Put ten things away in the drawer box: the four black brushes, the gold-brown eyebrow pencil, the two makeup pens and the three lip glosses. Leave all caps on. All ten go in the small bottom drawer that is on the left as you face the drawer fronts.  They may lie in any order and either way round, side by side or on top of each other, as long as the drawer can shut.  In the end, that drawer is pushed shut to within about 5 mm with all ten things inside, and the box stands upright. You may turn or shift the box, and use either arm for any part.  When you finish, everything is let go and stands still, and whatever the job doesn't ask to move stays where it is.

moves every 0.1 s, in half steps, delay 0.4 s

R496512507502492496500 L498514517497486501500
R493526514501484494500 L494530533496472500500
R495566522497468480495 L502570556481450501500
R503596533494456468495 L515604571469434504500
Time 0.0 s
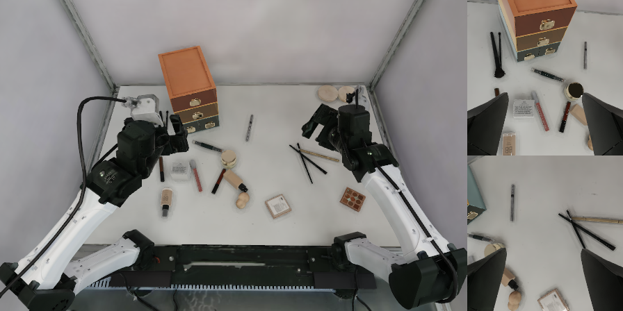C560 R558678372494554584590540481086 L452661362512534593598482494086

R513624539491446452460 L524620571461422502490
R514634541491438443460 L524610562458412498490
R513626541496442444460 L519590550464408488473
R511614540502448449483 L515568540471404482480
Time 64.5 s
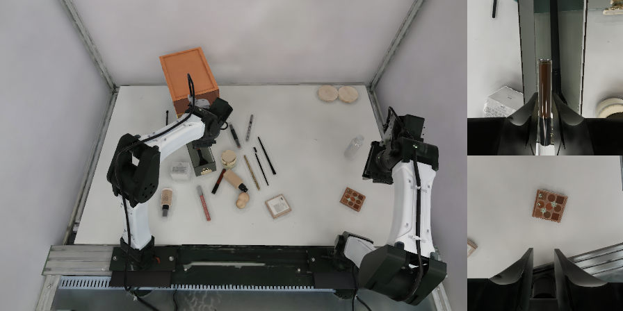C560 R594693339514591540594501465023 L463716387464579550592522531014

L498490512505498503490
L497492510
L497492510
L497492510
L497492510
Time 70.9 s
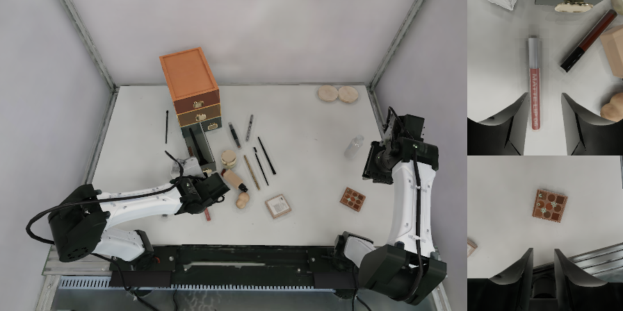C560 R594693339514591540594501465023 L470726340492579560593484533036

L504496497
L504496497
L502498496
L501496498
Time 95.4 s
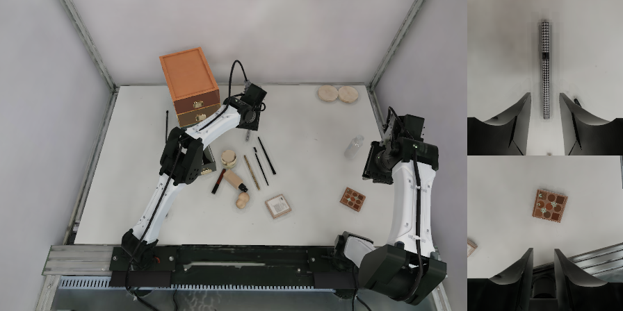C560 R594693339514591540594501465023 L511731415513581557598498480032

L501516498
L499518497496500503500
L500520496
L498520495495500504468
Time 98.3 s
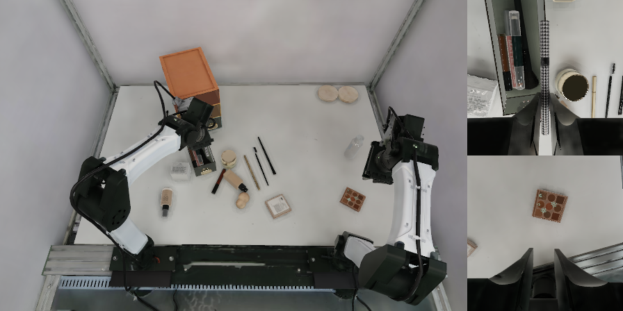C560 R594693339514591540594501465023 L468708383499581559593479530009

L478520495
L479518493
L479518493
L478520491495498504492
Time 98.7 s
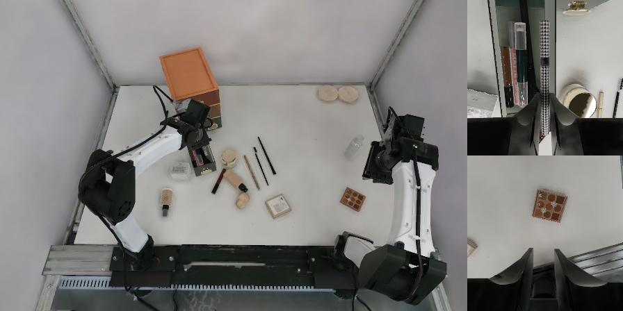C560 R594693339514591540594501465023 L468713387499581559592478531009

L478520491495498504492
L478520491495498504492
L478520491495498504492
L478518491495498504492
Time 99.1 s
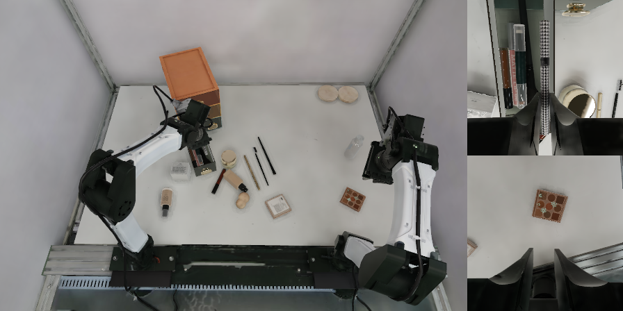C560 R594693339514591540594501465023 L468713387499580560592478531009

L481516490495498504492
L486510493
L486510493
L486510493
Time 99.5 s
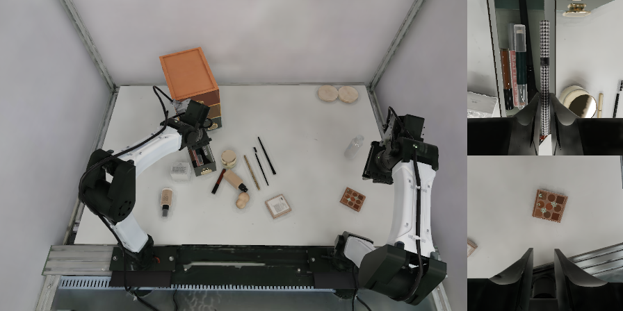C560 R594693339514591540594501465023 L467714387499581559592478532009

L486510493
L486510493
L486510493
L488506493
L493502496
L496498498
L498498499
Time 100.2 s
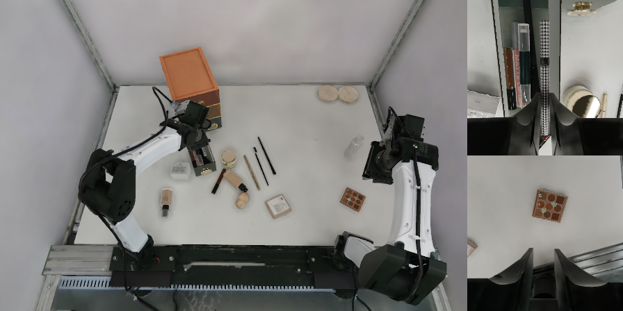C560 R594693339514591540594501465023 L466715386498581559592479532009

L498498499
L498498499
L498496499
L498496499
hold
L498496499
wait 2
L505512507503500499492
L515526515506500497492
L518546514506502497492
L519562512503502499492
L512564504499502502492
L511554501497502501492
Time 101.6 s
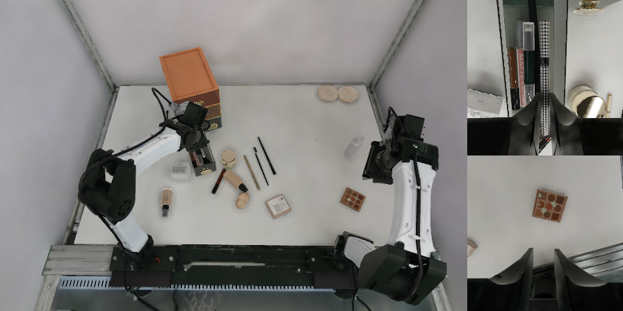C560 R594693339514591540594501465023 L465716386498581559592479532009

L511532501500502500514
L512516504500502500511
L512508504503502499510
L511508501
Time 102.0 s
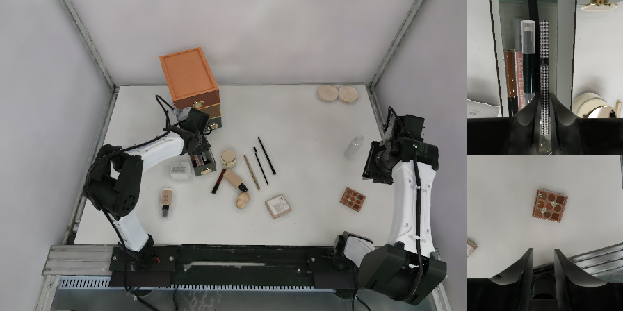C560 R594693339514591540594501465023 L465725386497582558593480532009

L511508501
L510510498
L500498487494502503500
L490484477490502506500
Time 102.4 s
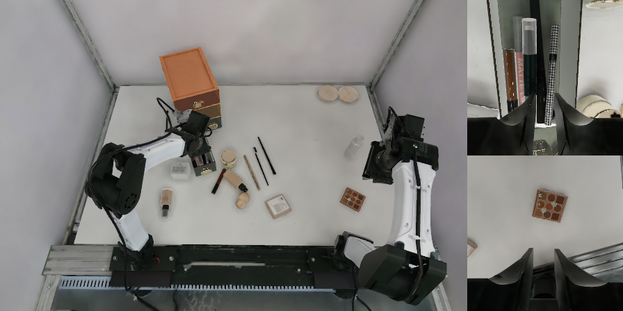C560 R594693339514591540594501465023 L466726387498581558592480532020

L483452468489500508500
L480418469491496509500
L522394455501492507500
L562392438509490509500
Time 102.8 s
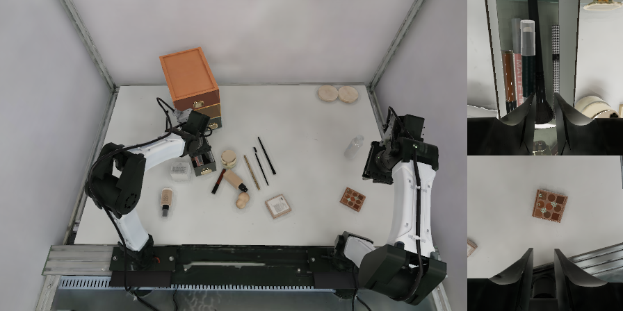C560 R594693339514591540594501465023 L465726386497582557593481532020

L609430413508490511505
L634466401502492513505
L638496414501488512510
L638520430500484513506
